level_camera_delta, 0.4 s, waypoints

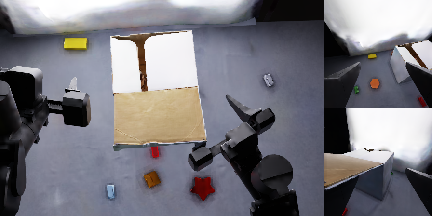R 101 712 210, -50 11 86, 86 0 50, 86. L -208 627 244, 11 55 83, 99 0 -14, 85. Camera 893, 0 96 29, 100 0 0

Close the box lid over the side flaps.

R496480517493500497500 L500500500500500500501
